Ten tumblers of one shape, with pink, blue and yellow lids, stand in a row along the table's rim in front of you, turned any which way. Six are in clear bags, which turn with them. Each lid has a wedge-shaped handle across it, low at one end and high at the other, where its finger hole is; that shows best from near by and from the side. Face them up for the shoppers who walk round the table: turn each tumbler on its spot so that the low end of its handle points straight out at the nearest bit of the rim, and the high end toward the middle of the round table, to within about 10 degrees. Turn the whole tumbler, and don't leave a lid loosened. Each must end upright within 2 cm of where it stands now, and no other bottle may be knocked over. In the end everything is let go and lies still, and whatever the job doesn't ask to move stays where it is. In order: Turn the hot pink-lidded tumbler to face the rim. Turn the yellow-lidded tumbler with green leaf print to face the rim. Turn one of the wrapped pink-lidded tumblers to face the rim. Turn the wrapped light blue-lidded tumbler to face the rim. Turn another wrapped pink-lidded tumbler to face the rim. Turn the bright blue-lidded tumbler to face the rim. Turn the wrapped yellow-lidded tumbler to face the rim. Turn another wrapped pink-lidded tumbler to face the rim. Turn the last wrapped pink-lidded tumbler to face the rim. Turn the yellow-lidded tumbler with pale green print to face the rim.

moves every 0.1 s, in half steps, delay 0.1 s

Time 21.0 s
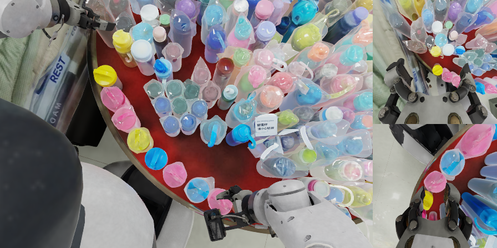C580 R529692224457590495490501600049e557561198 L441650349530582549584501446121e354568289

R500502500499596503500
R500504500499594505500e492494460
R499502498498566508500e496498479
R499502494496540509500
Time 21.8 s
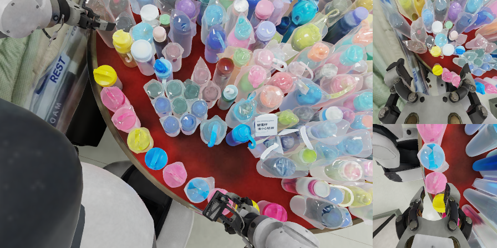C580 R529693224459588523556504583049e558562188 L441650349530582549584501446121e354568289

R494514506502502499491
R491526508502502496491
R489532505501502495482
R492534502500502493482
R493524500500502496482
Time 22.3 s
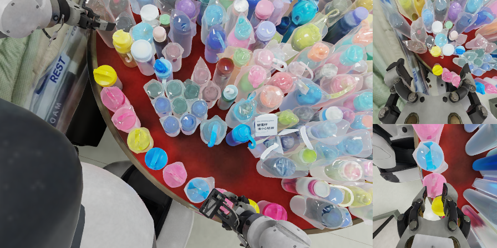C580 R528699225464590525558500582027e561566188 L441650349530582549584501446121e354568289

R493512500500500500482
R497504499500500500484
R501502502500500500487
R504498500501488497489
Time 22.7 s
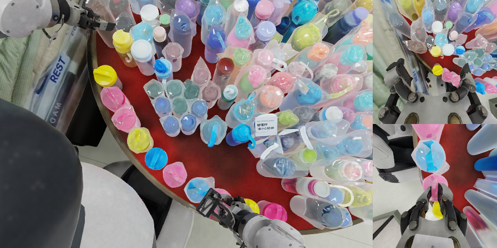C580 R527700225464590525558501582015e563568188 L441650349530582549584501446121e354568289

R508496498501476497494
R510496497500446500494
R511500495500422500494
R512502500501414497490
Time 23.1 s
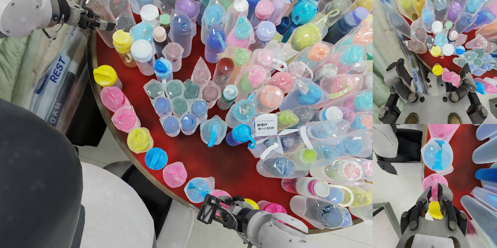C580 R528699223457590507517500599015e562567194 L441650349530582549584501446121e354568289

R507502500501414497490e499504568
R504500502500412500490e494502579
R504502500499412498490
R503502501500412500490
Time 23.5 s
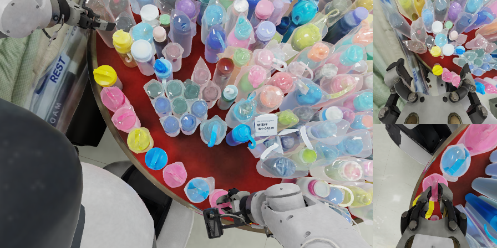C580 R529699223460590484463500593015e561568205 L441650349530582549584501446121e354568289

R500502500500412500490
R501502502499412498490
R501500502499412498490e447490593
R500502500500436500490e452492571
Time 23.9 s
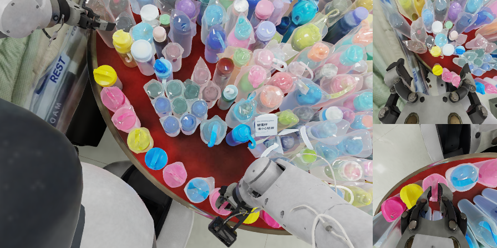C580 R529699223479590463413500549015e555568221 L441650349530582549584501446121e354568289

R501502497497458499490
R500502496497480499490
R498502501500494500490
hold
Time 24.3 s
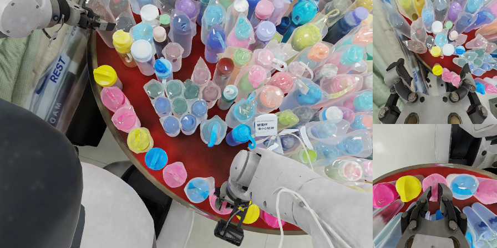C580 R529700222484590460407501538015e551567227 L441650349530582549584501446121e354568289

hold
hold
hold
R497490499500500500537
R498482501498500501537
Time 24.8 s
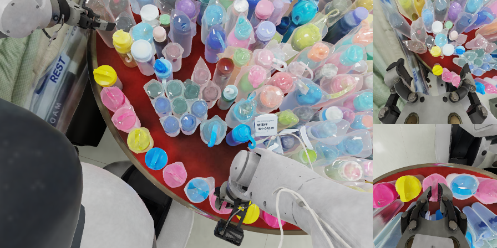C580 R529699222484590459407500538030e551565225 L441650349530582549584501446121e354568289

R495466503498512501529
R491458508500524500511
R477466516498556501500
R466478521495582503500
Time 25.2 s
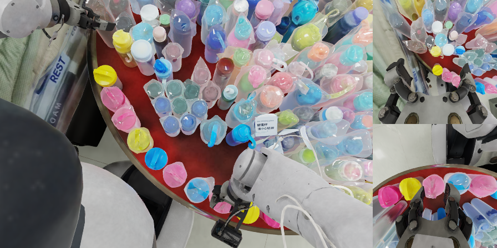C580 R525692223475589462417500556050e551563220 L441650349530582549584501446121e354568289

R463488525494590506500
R463494525497590507500e524502448
R461498521498590508500e522504447
R462502518498590508500
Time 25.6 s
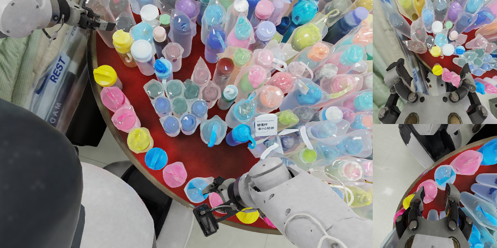C580 R517691229452586484469500595050e557564209 L441650349530582549584501446121e354568289

R460504519499590510500
R458504519498588513500
R467504511497562514500
R477502505495536515500
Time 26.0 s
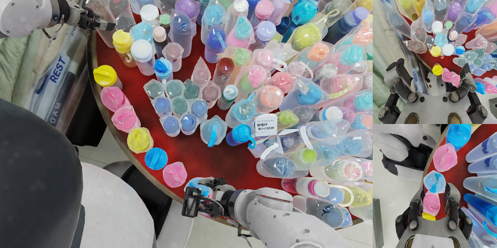C580 R510692233444582514528502596050e561566199 L441650349530582549584501446121e354568289

R493502504497516507500
hold
hold
hold
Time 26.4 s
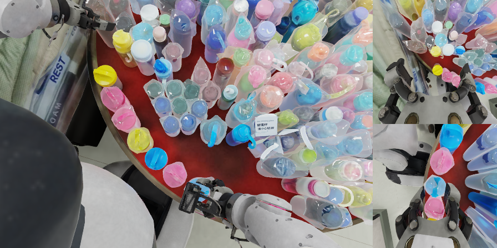C580 R510693233444581517533503595049e564569198 L441650349530582549584501446121e354568289

hold
R500514500501502497491
R498528501503504493491
R495534499503502493482
R493532497501502497482
R495522499500502500482
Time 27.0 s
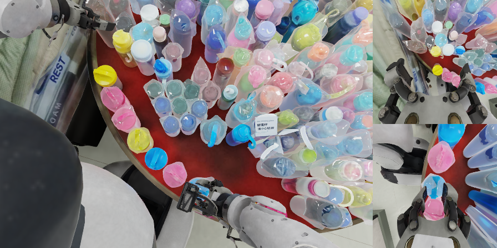C580 R509699233447583519535500594028e566573199 L441650349530582549584501446121e354568289

R498514501500500500482
R499504503500498500484
R501500502502500499487
R503498501500488500489
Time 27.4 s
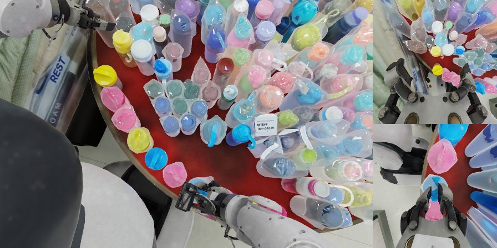C580 R509700233447583518533501594015e567575201 L441650349530582549584501446121e354568289

R502496499500476500494
R501496502502448499494
R500498500502426499494
R503500505502416499490
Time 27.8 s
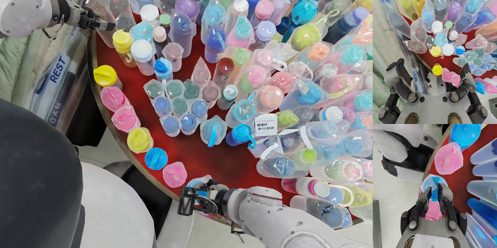C580 R509699232444583497494500600015e565575209 L441650349530582549584501446121e354568289

R504502502500416500490
R501502502500416500490
R503502501500416500490
R501500502500414500490
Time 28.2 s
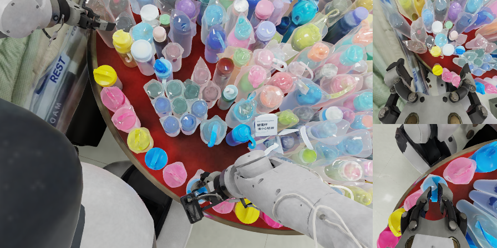C580 R509699232453583469445499583015e559575224 L441650349530582549584501446121e354568289

R503500501499414498490e426494594
R498502501499438498490e438494571
R498504501499462498490
R500502500500482500490
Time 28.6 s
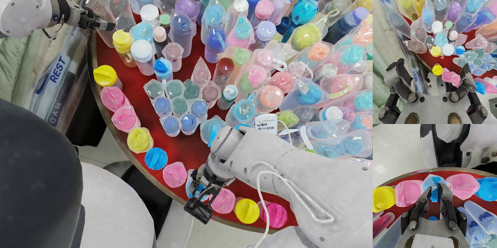C580 R509699231471583452414500551015e549574236 L441650349530582549584501446121e354568289

R498500501500494500490
hold
hold
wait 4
R504488502500500500537 L506500487498506501460
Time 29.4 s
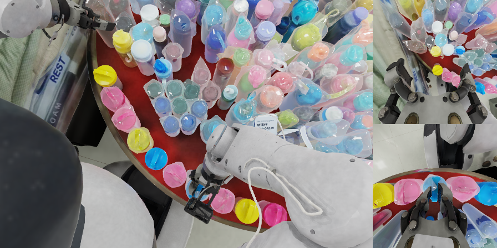C580 R509700231473583451413500549015e548573237 L441650349530582549584501446121e354568288

R508474505500500500537 L513500476496512500460
R521446515503500498529 L528500446493524504460
R532424523507500496511 L538502423491532508461
R553410541512500493500 L551502399490542511473
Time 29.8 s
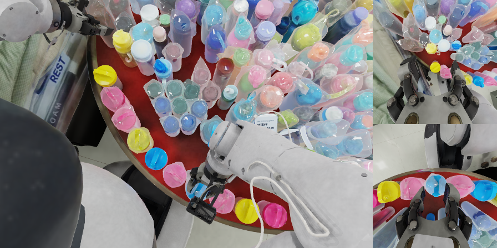C580 R513687234474584452413500549050e546565230 L447651336535586537573500431059e356566288

R569406552514500492500 L558504388490548511486
R584416566516502492500 L560508382489552513500
R591428573518502491500 L558512383490550515500
R598442576518502491500e483476475 L558516383491550517500
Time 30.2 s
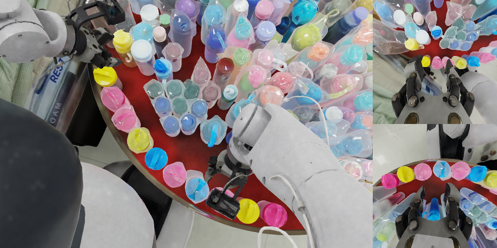C580 R527673244477588459412500548050e544557221 L457652316537591520549499413051e364561289

R600450577515502491500e487488494 L557520381494550518500
R609460576514502489500 L557524381495550519500
R609468579514500492500 L556528380495552519500
R608480577514502492500 L557532386499552517500
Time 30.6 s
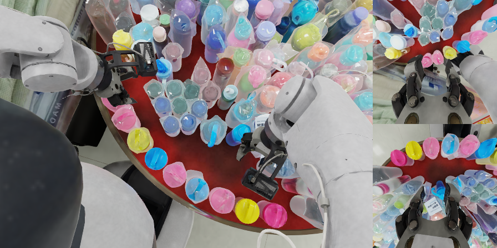C580 R549664261483593469412500548050e544557221 L470657289528596503510500401051e386556292

R608486577514502492500 L557536386499550517500
R597492568512502493500e508530540 L555544387500550519500
R589496563510502494500e504530542 L555548390501550518500
R564500541506500494500 L552558393502552520500
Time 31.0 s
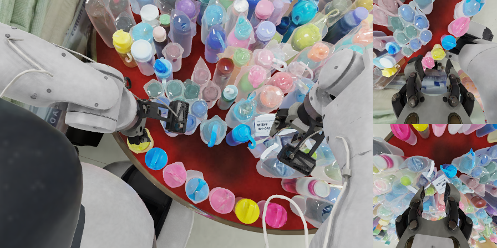C580 R567661275486596477413500549050e546561226 L481666267515599496475500403051e412557290

R542502526 L551566394502552520500
R520504509 L547578404502550520500
R509502504 L542588411504550521500
L533590431503538517500
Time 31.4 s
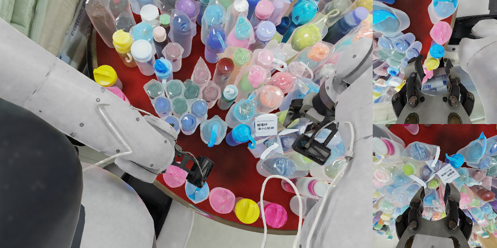C580 R570662277487596477413500549050e546564229 L490682249499600496444496417051e436567284

L527588444502526511500e582586481
L514564468501512506500e545574505
Re489494505 L505544478
Re489494505 L504520491
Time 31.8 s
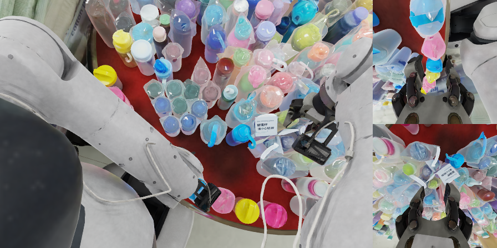C580 R570662277487596477413499549050e546564229 L492693243495600497437494422051e447577281

R503502498 L501508497e502514508
Le498510508
hold
hold
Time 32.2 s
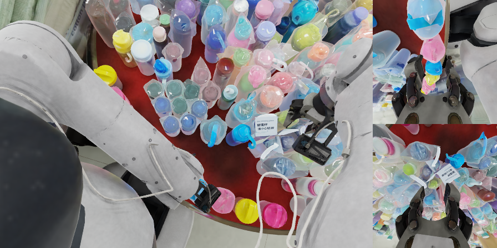C580 R571662277487596477413500549050e545564230 L492694243495600497437494422051e448579282

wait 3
L501514502502500496491
L502528503503500493491
L494538501504500495482e502540520
L493540500504500495482e501550525
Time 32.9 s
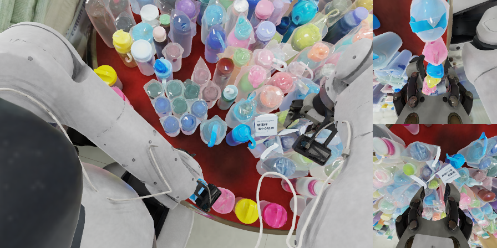C580 R571662277487596477413500549050e545564230 L493698245500600500438500422039e448582283

L492528491499500498482
L492516495498502501482
L497506499500500500484e494528520
L497502499500500500487e491532524
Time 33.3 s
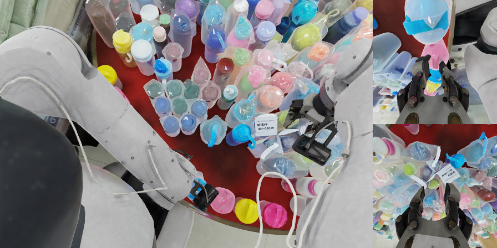C580 R571662277487597477413500549050e545564230 L493702244501600501437501422014e448588286

L499498494498486501489
L500496493498474501494
L501496495498444501494
L501498497498416501494e485536525
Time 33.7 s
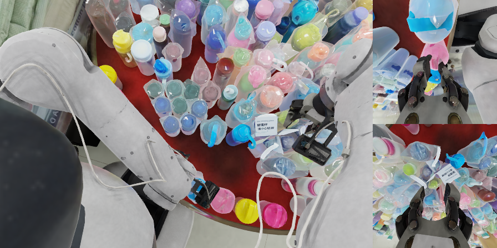C580 R571662277487597477413500549050e545564230 L493701244500600501457501410014e446593290

L498500497497408499490e483542526
L499500491497408499490
L498498492497408499490
L498500489495410499490
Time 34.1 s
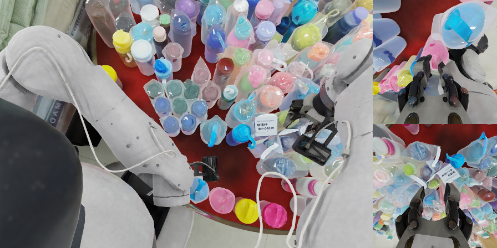C580 R571662277487597477413500549050e545564230 L493701244501600500530500405014e444599293

L497500488495410499490e518440475
L498500504503396501490e523430468
L498502515507402503490e520442471
L494504520508412505490e519448470
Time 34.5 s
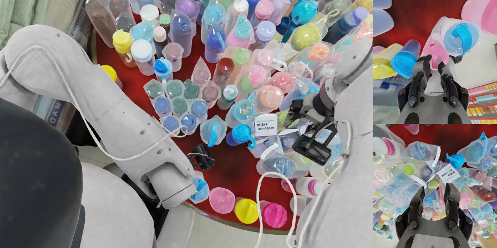C580 R571662277487597477413500549050e545564230 L494701241502600495565495425014e445596292

L490504522510436505490e514460477
L492502521510462505490e510474485
L496502512505490501490
hold
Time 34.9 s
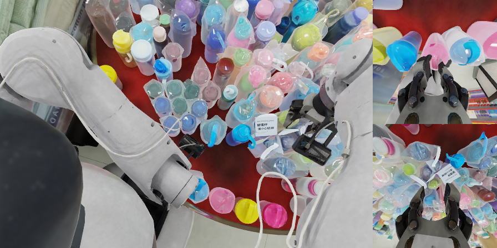C580 R571662277487597477413500549050e545564230 L493701244500600500580500441014e446593290

hold
hold
hold
L500490500500500500537
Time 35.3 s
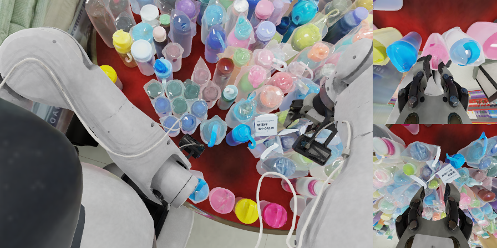C580 R571662277487597477413500549050e545564230 L493701244501600500580500440014e446591290

L500482500499500503537
L487466510495492508530e493446488
L475456520493486511510e482428490
L445464559497470507500
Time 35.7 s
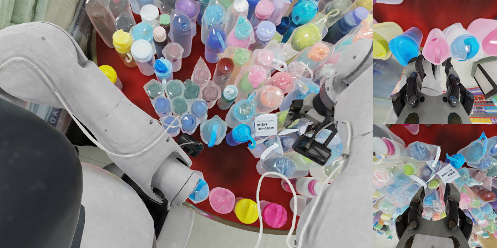C580 R571662277487597477413500549050e545564230 L490696245496600496583501444050e443585291

L417480576496456505500
L424496564498466504500e443450523
L452504541500478500500e471460501
L477504521503490501500
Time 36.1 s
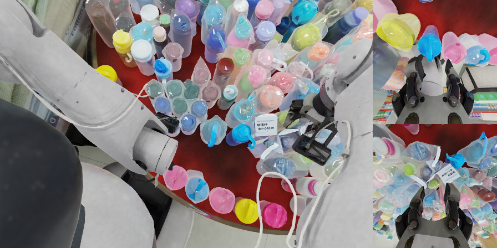C580 R571662277487597477413500549050e545564230 L477694257496600493594501466050e434576294

L491502508
hold
hold
L497516502503500498491
L497530502509498495491
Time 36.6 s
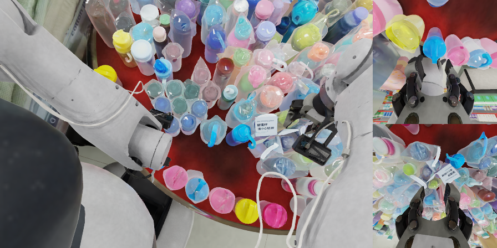C580 R571662277487597477413500549050e545564230 L477695258498600496595500468045e434575293

L493538500510500497482
L492540498508500498482
L495528499503500498482
L493516497500500500482
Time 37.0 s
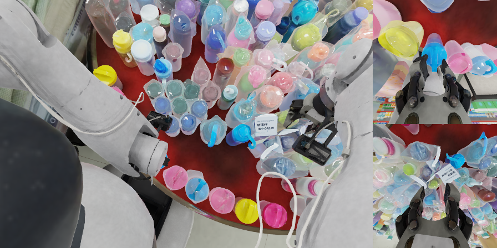C580 R571662277487597477413500549050e545564230 L477701258501600500595500468024e437578293

L499506498500500500484e495520515
L499502498501500502487e493518516
L499498498498516501489
L499496498498532501494
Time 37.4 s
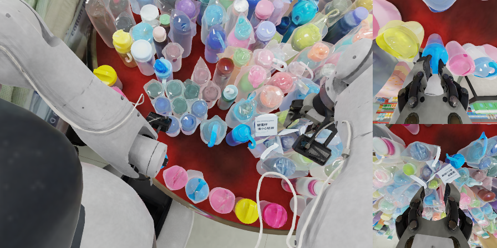C580 R571662277487597477413500549050e545564230 L476702258500600501592500460014e436580294

L501496497500568500494
L502498496500600500494
L499498498498614501490e517470471
L498500504501622502490e522460456
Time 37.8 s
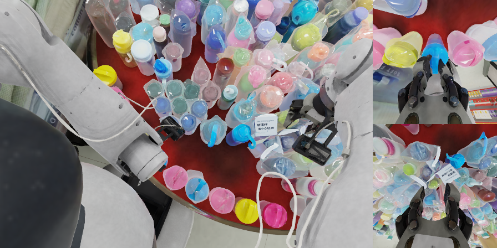C580 R571662277487597477413500549050e545564230 L477701256501600498559498419014e437578292

L496500512505628501490e523460453
L496500512505626501490
L496498512505618501490
L498498513504612500490e507490484
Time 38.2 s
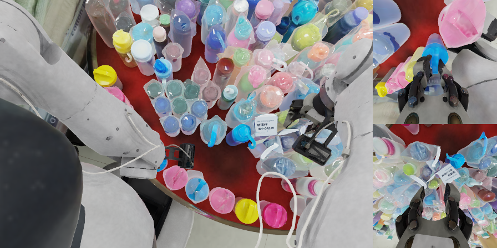C580 R571662277487597477413500549050e545564230 L476701257500600499463499407014e441572285

L500500512503610501490e499502503
L503500501500610500490
L505500501501610497490
L503500505502610499490e496508512
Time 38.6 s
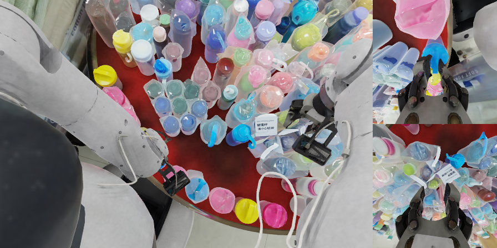C580 R571662277487597477413500549050e545564230 L476701257500600500407500464014e442571284

L499500505503610501490e488518531
L504500495497606499490
L504498495497608499490
L502498499499610498490e486520527
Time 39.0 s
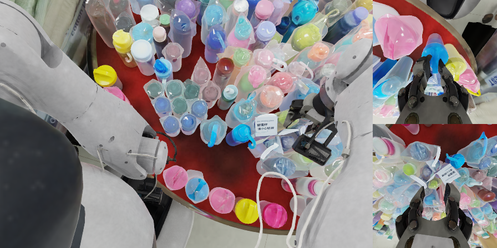C580 R571662277487597477413500549050e545564230 L476701258499600500406499534014e441573286

L501500497500580500490e485522530
L501504495497552499490
L503502493497522499490
hold
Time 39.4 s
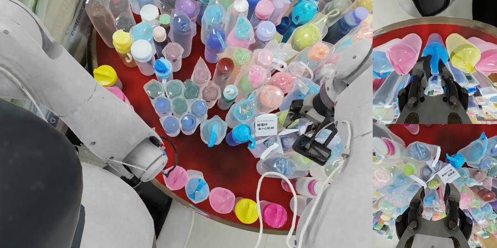C580 R571662277487597477413500549050e545564230 L476702257499600500428500569014e440575289

hold
hold
hold
L503490501500500500537
L502482499498500501537
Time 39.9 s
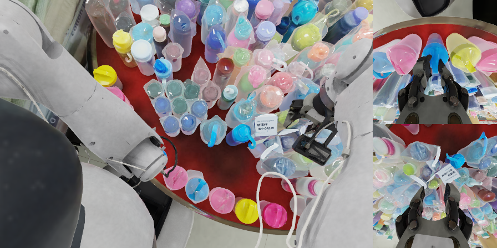C580 R571662277487597477413500549050e545564230 L475701257499600500427499569020e439574289

L495466508492490502530
L485456514488480507511
L468464536495452503500
L456476550504430500500
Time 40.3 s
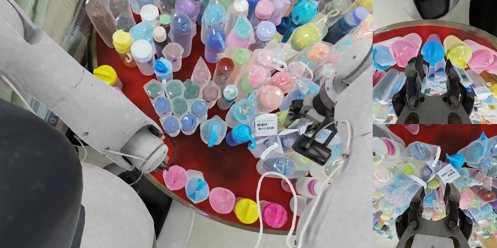C580 R571662277487597477413500549050e545564230 L473694260497600494416501555050e433570291

L444494558509424499500
L444506558511424498500e463474504
L455510541507446500500e477482500
L468506529504468502500
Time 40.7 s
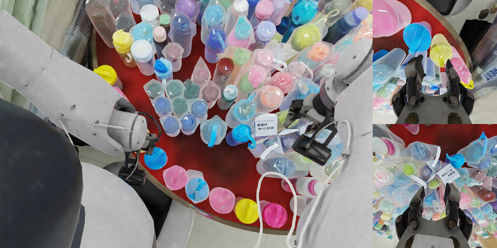C580 R571662277487597477413500549050e545564230 L463694271500600500400500505051e424567294

L487502513500486500500
L494502506
hold
hold
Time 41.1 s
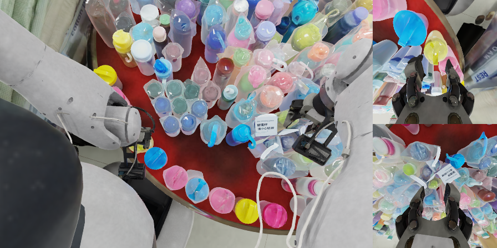C580 R571662277487597477413500549050e545564230 L462694272500600500400500502051e423566295

hold
L497514499500498500491
L498528497500498500491
L498536497500500500482
L500536500500500500482
